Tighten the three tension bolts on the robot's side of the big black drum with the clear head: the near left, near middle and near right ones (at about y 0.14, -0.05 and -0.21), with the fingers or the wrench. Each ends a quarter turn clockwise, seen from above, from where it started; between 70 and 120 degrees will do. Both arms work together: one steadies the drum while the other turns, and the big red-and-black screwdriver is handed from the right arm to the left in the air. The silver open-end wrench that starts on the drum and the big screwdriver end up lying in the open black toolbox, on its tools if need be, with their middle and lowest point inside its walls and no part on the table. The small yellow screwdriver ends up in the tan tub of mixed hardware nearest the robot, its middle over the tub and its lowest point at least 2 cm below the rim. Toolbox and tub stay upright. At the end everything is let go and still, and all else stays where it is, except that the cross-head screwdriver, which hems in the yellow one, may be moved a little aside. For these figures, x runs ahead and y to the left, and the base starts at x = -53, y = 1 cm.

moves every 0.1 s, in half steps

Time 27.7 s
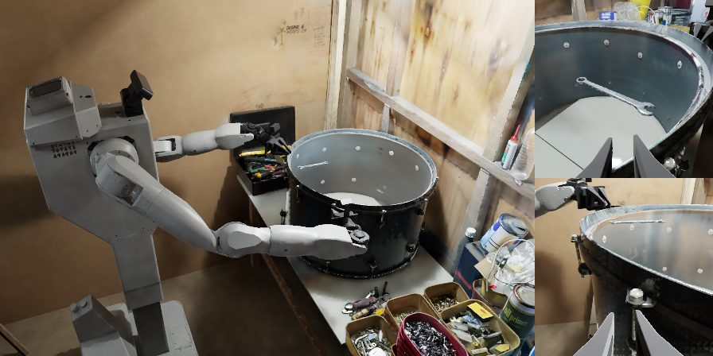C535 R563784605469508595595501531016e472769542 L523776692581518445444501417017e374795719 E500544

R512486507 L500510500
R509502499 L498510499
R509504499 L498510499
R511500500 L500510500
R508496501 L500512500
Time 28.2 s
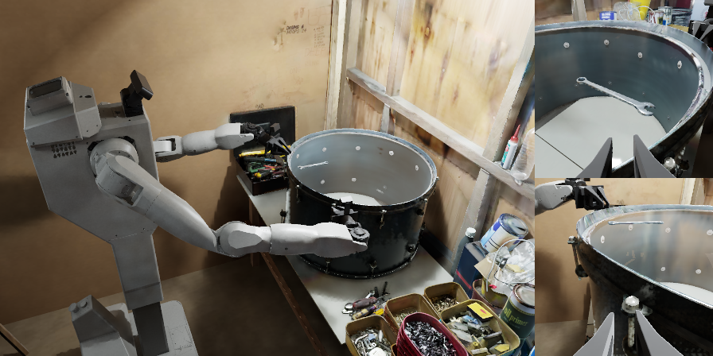C535 R564784606470509595595501530016e473769542 L523776692581518445444501417017e374795719 E500544

R504496500 L498510499
L498510499
L500510500
L500510500
L500510500
R502496501 L498512499
R504492502 L498512499
R502490505 L499510502
R502490510 L500510500
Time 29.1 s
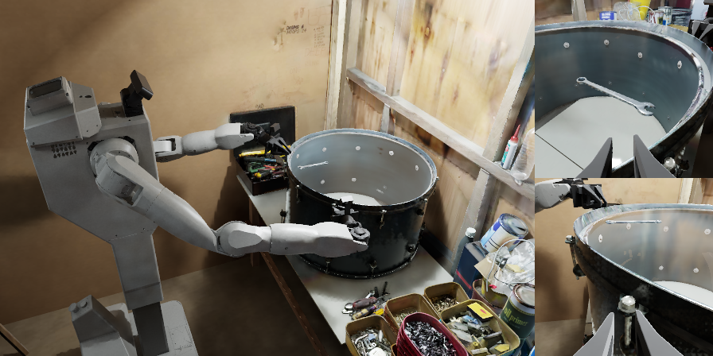C535 R564784606471510595596500529016e473768542 L523776692581518445444501417017e374795719 E500544

R499494513 L498510499
R498496514e502494490 L498510499
R496500516e501494487 L500512500
R495498511 L500510500
R500492504 L498510499
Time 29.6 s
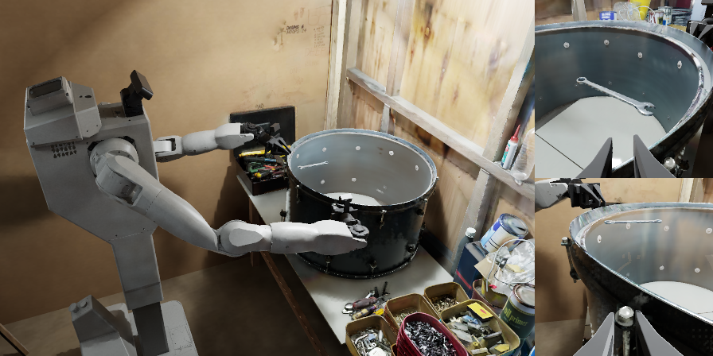C535 R564784609471511595596501529016e473768541 L523776692581518445444501417017e374795719 E500544

L497512501
L500510500
L500510500
L498512499
L498512499
L500510500
L500510500
R499498502 L499512502
R499496502 L497512501
R499494502 L498510499
R499492502 L500510500
R500494500 L500510500
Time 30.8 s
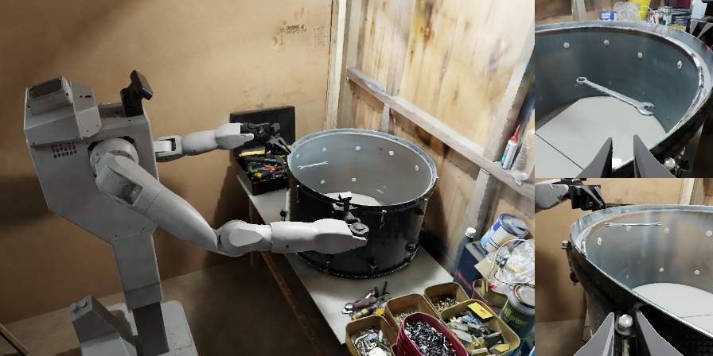C535 R564783609471511595596500529016e473768541 L523776692581518445444501417017e374795719 E500544

Re502492490 L498510499
Re502492490 L500510500
R502500494 L500512500
R503496499 L498512499
L497510501
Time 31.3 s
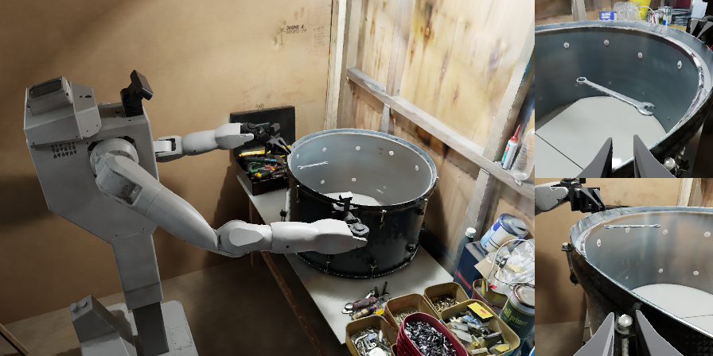C535 R564782609471510595596500529016e473767539 L523776692581518445444501417017e374795719 E500544

L499510502
L500510500
L498510499
L498512499
L500512500
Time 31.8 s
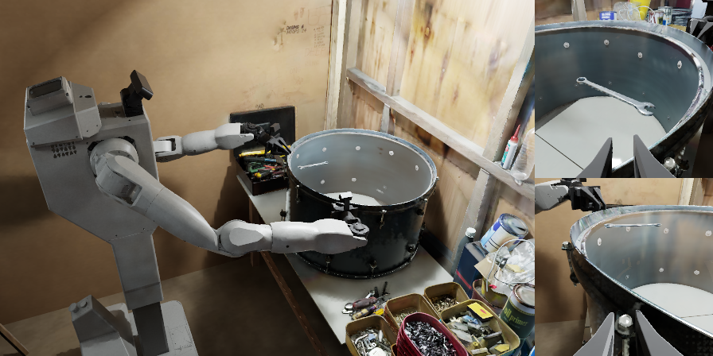C535 R564782609471510595596500529016e473767539 L523776692581518445444501417017e374795719 E500544

R501498498499500502484 L499510502
R500498500497500501484 L498510499
R500498500497500501491 L498510499
R501500498499500502491 L500510500
R501498498499510502491 L500510500
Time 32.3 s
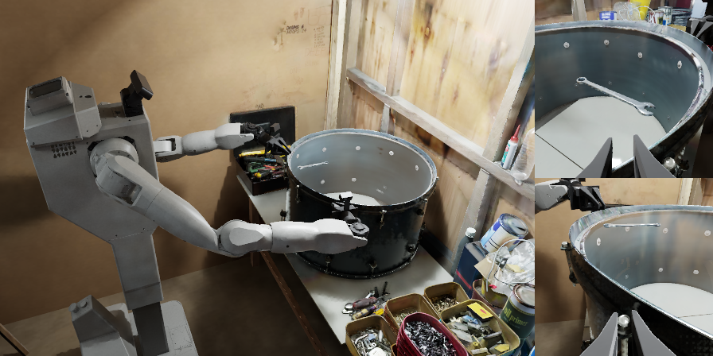C535 R564782609472511595596501528011e472768538 L523776692581518445444501417017e374795719 E500544

R500498500499522502491 L498510499
R502496501500540500490 L497510501
R500500500503544499491 L500510500
R499506497500536500491e451528421 L500510500
R499506497500542500491e451524427 L500510500
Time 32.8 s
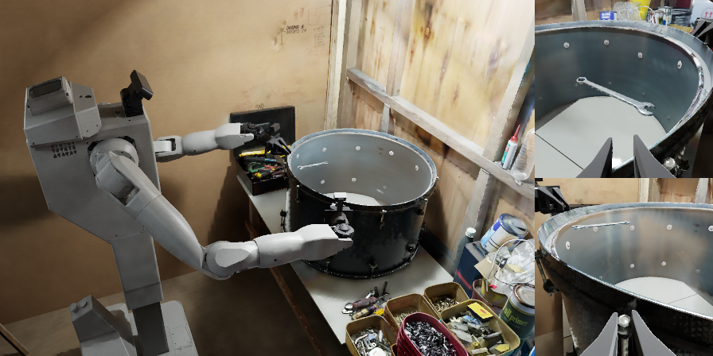C535 R564782609499512599600501501011e462776521 L523776692581518445444501417017e374795719 E500544

R503502497500542500491 L499510502
R502504496500536500491 L497510501
R499506497500540500491 L498510499
R501504498498548499491 L500510500
R502502501500556500491 L500510500
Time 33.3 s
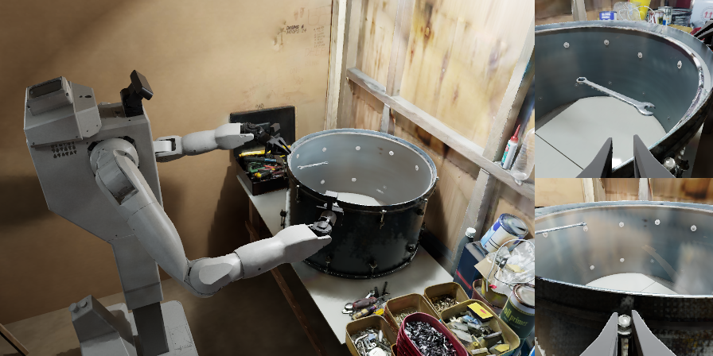C535 R564782609536512593593501464010e450782508 L523776692581518445444501417017e374795719 E500544

R500506500500554500491 L500510500
R501504498501554498491 L500510500
R501504498501554498491 L499510502
R501504498500556500491e457558534 L498510499
R501504498500556500491e463562552 L500510500
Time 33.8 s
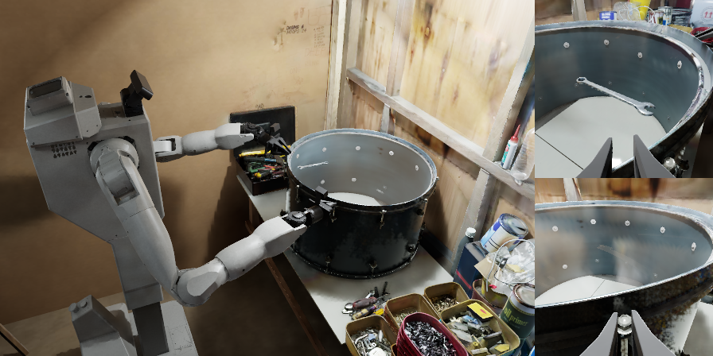C535 R565782609574513566566500425010e439792509 L523776692581518445444501417017e374795719 E500544

R502502501501554498491 L500510500
R502504501501554498491 L498510499
R503502499500544500491 L500510500
R502502501500532500491 L500510500
R503502503500514500491 L500510500
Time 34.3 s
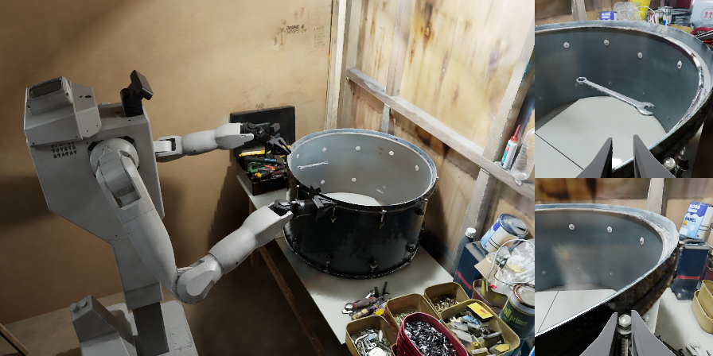C535 R565782609593512534534500406010e434802521 L523776692581518445444501417017e374795719 E500544

R503502503 L500510500
L500510500
R504500500 L498510499
R504500500 L499510502
R505500498 L500510500
R503502497 L498510499
R503502499 L498510499
R503502499500500500514 L500510500
R500502500499498502507 L500510500
R496498498499496502500 L500510500
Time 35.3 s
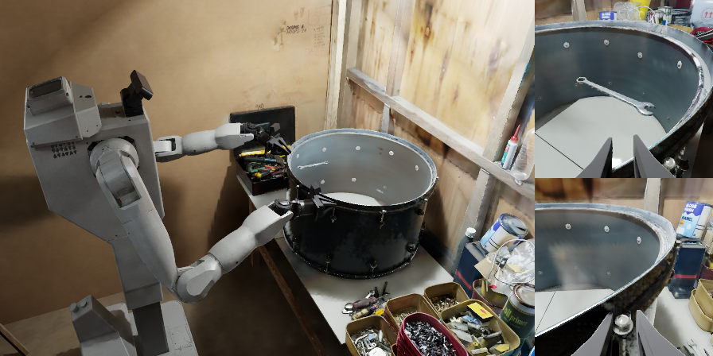C535 R565782608593512533534500406017e434803522 L523776692581518445444501417017e374795719 E500544

R493494501500492500500 L500510500
R486488498500486500500 L498486499
R480478496500482500500 L497462501
R477480488497490501528 L495450502508508501514
R477496482496500505528 L493438506512516497514
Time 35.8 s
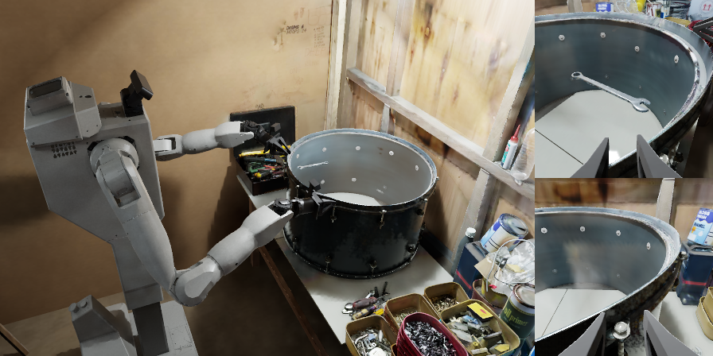C535 R563777606590513541542499409035e434800516 L522775691578524443441500419025e375793721 E500544

R468506478494504508516 L489440515525532491508
R459506474493506512500 L487444525538542488500
R456506470493506512500 L486448533542546488500
R461506468493506512500 L489446532540544489500
R476504481495504507500 L495450522526530489500
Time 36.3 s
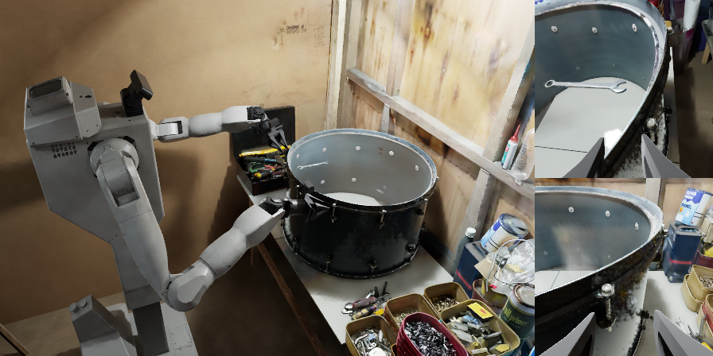C535 R555778599591524535537497407044e430800511 L517772696556542429417522448029e382776733 E500544

R478512484493500510500 L494452519526532489500
R477518477490500519500 L483464514534546491500
R477526473485498526500 L485466520541550489500
R484524471483496525500 L491446522540550487500
R487532475482494527500 L490444518540550487500
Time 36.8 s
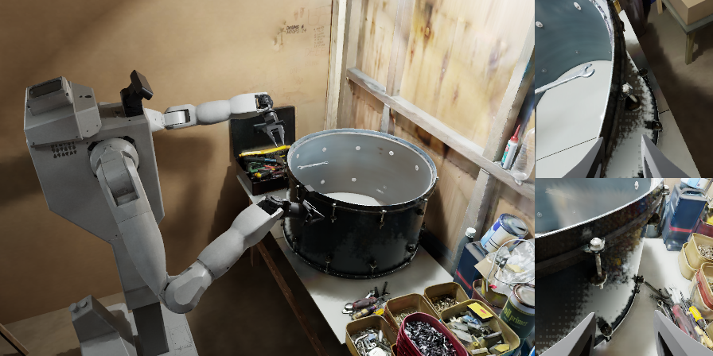C535 R549786594582546533540494409044e430797507 L511770702528565429406533493029e391762736 E500544

R490532476483494530500e532452459 L489452515540550489500
R493528475483494530500e540444456 L488456508540552489500
R500526465479494528500 L489462506540554489500e538422508
R500526463480496526500 L487462510539554490500e530418511
R500524465480496526500e561378428 L483456519543556490500e523404516
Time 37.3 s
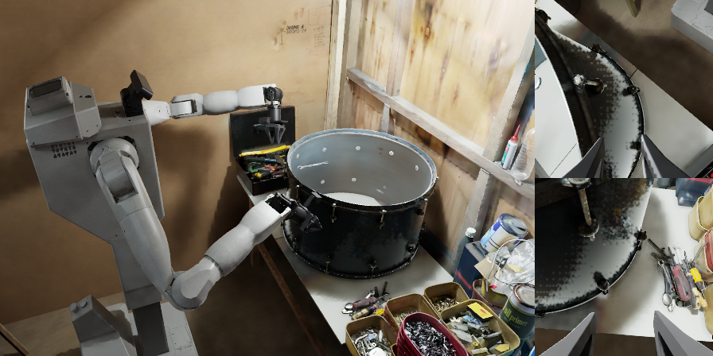C535 R546795589565570530547493412044e439784497 L506771705501587450415527546029e399747737 E500544

R498526464479496528500e563366433 L489446521542556488500
R503524453477496529500e566356443 L490444519542556488500
R505524448475496533500e571342452 L487458521546560489500e507368520
R502530444473496538500e576320459 L488466519550564489500e507372514
R500526448477498534500e564342467 L492478514554572490500e512386503
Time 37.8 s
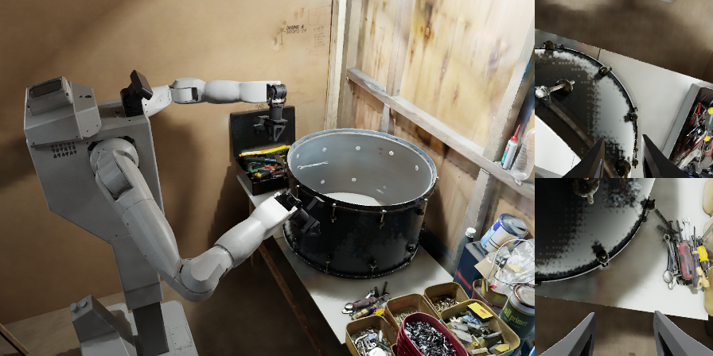C535 R545800588553581525553492415044e449765490 L503769709491598480440511579029e402729740 E500544

R502522449481500529500e552358470 L499482508559576490500e515402496
R506514446484502523500e540378472 L504478500541554491500e513434495
R507508447488504519500e531396474 L508470486516526494500
R509502449490504513500e520416478 L507472479500510496500
R510496456494506508500e512438481 L503484488499506497500
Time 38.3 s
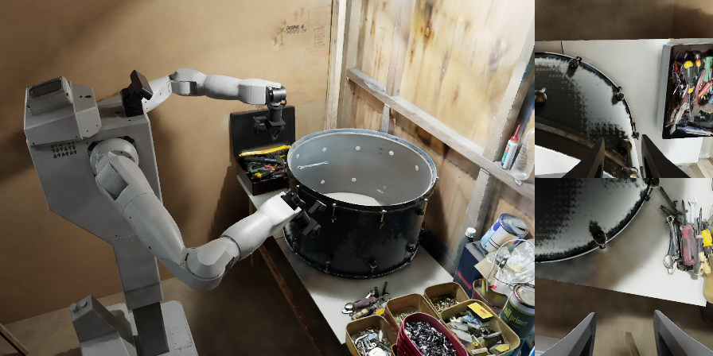C535 R544804584544588519555491417044e454753488 L503768711492600505462492592029e404718740 E500544

R511492470496504505500e507458488 L502486490498506499500
R512486483 L502486490496506498500
R507488499 L502486490497506497500
R497500503 L501490494
R494504504 L501492494
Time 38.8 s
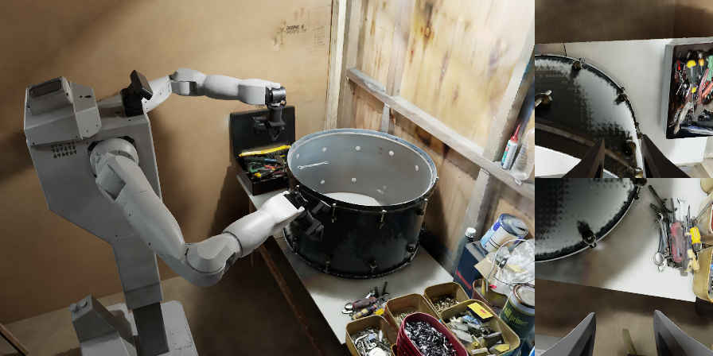C535 R547801581544588517553490416044e455748487 L503767710492600504464493593029e404718740 E500544

R494504504 L501494498
R497504503 L501496498
R497504501
hold
hold
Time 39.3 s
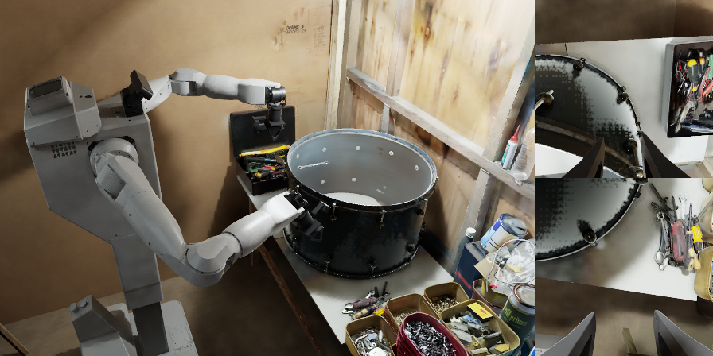C535 R546801581544588517553490416044e455748486 L503767710493600504465494593029e404718739 E500544

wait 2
B504497500
B506493500
B509489500
B511485500
B511484500
B512483500
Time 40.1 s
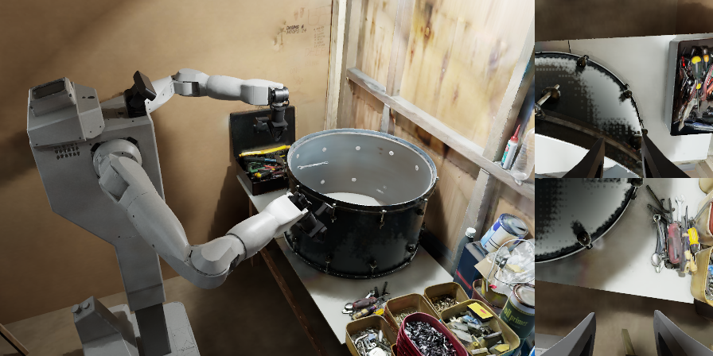C535 R550801579544588517553490416044e459748485 L507767708493600504465494593029e408718738 E500544

B511484500
B512484500
B512484500
B512484499
B511483499
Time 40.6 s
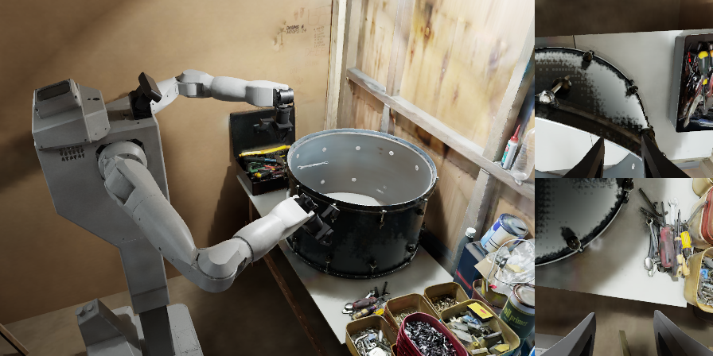C535 R555801575544588517553490416044e464748481 L512767704493600504465494593029e413718734 E500544

B511483500
B511483500
B512484500
B512484500
B512484500
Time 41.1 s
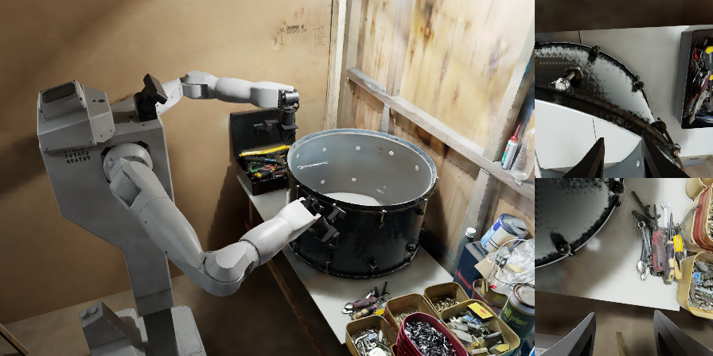C535 R560801572544588517553490416044e469748478 L517767701493600504465494593029e418718731 E500544

B511483499
B511483499
B511483500
B512484500
B512484500
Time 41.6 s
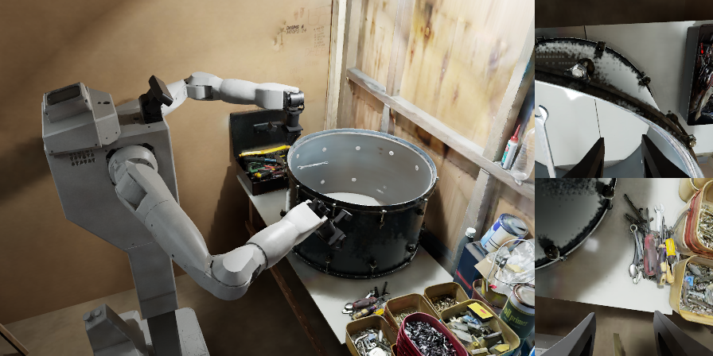C535 R565801569544588517553490416044e474748475 L522767698493600504465494593029e423718728 E500544

B512484500
B512484500
B511483500
B511483499
B511483499
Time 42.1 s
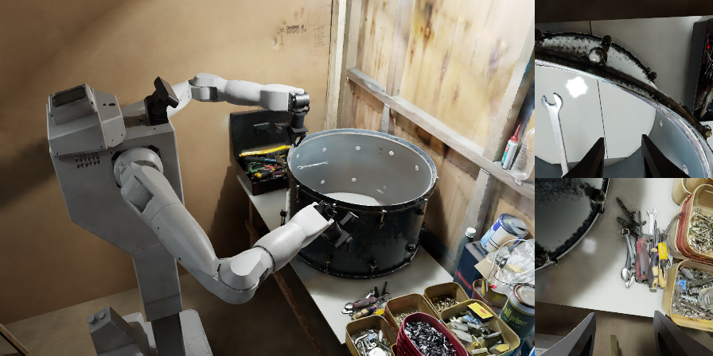C535 R571801566544588517553490416044e480748471 L528767694493600504465494593029e429718725 E500544

B512484500
B512484500
B512484500
B511484500
B511483499
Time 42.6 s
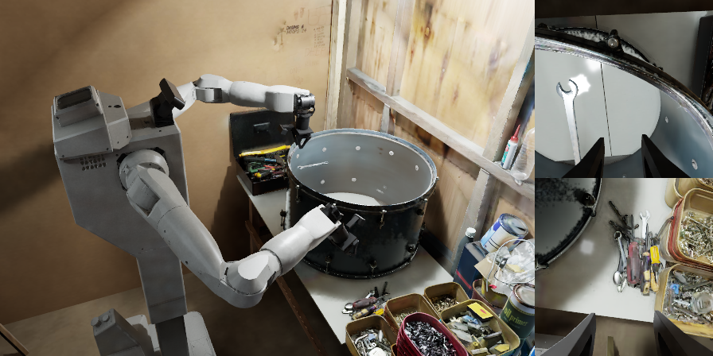C535 R576801562544588517553490416044e485748468 L533767691493600504465494593029e434718721 E500544

B511483499
B512483500
B512484500
B512484500
B512484500
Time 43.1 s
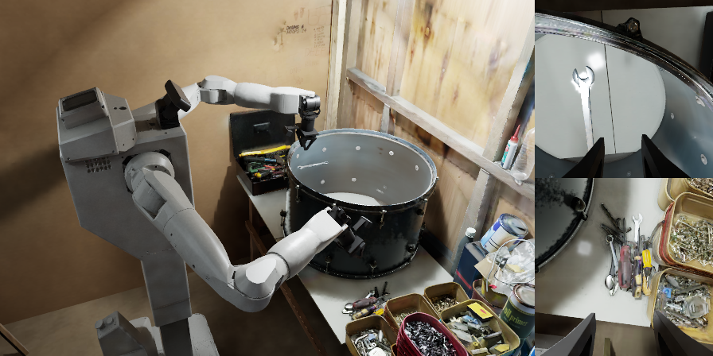C535 R581801559544588517553490416044e490748465 L538767688493600504465494593029e439718718 E500544

B511484500
B511483500
B511483499
B512483499
B512484500
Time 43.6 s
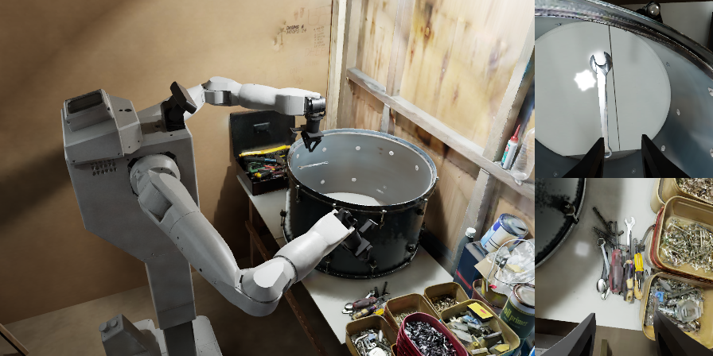C535 R587801556544588517553490416044e495748462 L543767684493600504465494593029e444718715 E500544

B512484500
B512484499
B509488499
B506492500
B503495500
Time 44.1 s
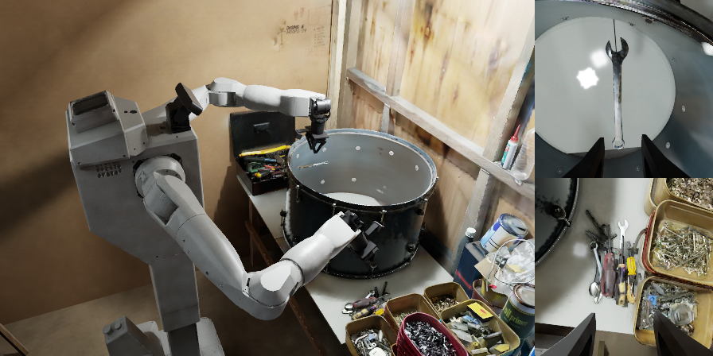C535 R591801553544588517553490416044e500748459 L548767682493600504465494593029e449718712 E500544

hold
hold
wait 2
L502524501
L502548501499500502500
L498566499e506506496
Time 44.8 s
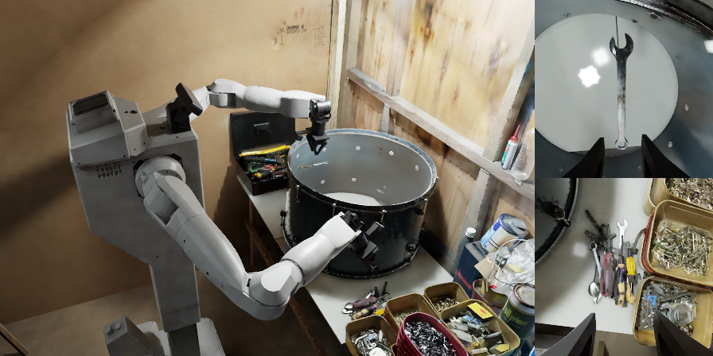C535 R591801553544588517553490416044e500748459 L549771681494600503465495594029e449719712 E500544

L496576498499500506500e506506496
L499538506
L504504500
L505494498
L502496501
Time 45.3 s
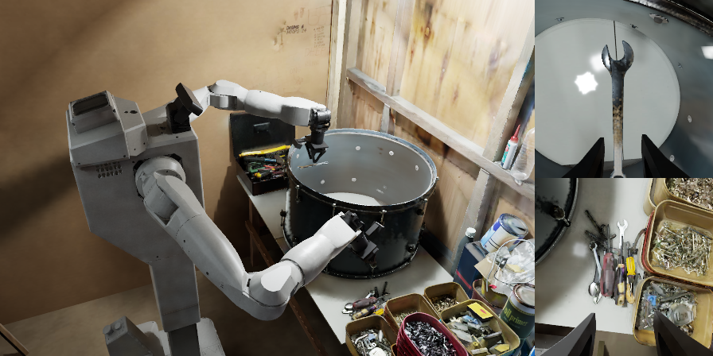C535 R591801553544588517553490416044e500748459 L548779682491600503464494593029e449720712 E500544

hold
hold
L503510499501502498500
L504522495503504499500
L502524494
L499528491
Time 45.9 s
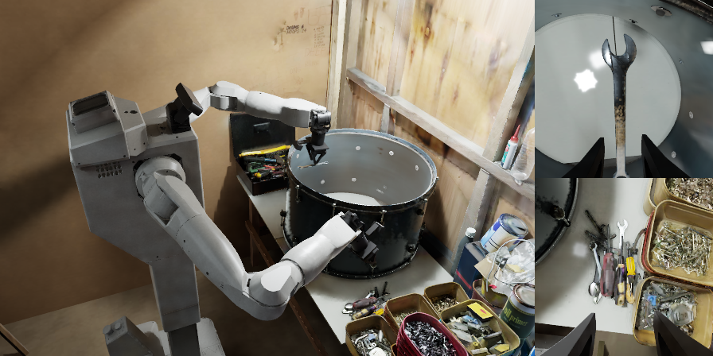C535 R591801553544588517553490416044e500748459 L549781682492600504466493594029e450722711 E500544

L500526496
L500522500
L500522500
L498522499
L498516499500500500471
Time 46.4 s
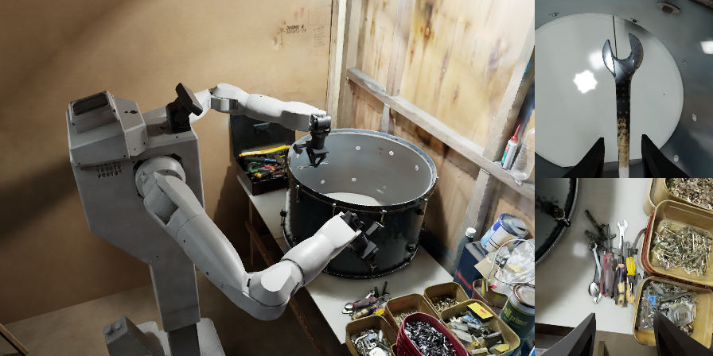C535 R591801553544588517553490416044e500748459 L549785681493600504466494594022e450724711 E500544

L498512499498500499471
L495510507501500503486
L493510506501500503493
L494510504501500503493
L493510506501498503493
L496510505
L496508505
L497508503
L497506501
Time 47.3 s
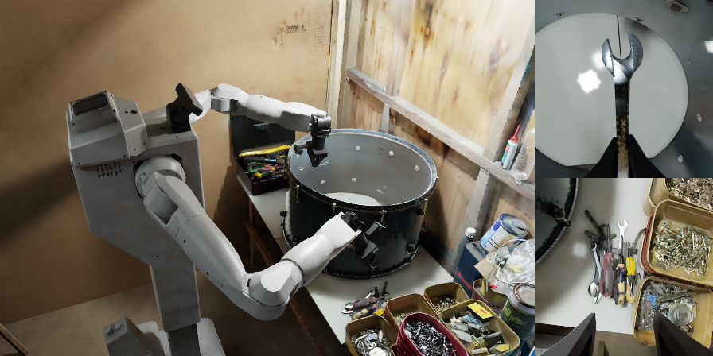C535 R591801553544588517553490416044e500748459 L550785680493600503467495594009e450724711 E500544

L497506501
L497506501
L497504501
L498504499
L497504501
L497504501
L497504501
L498504499
L498472499
L500440500
L504414502
Re506476496 L512398498499502493493
Re508470497 L500402522498488490493
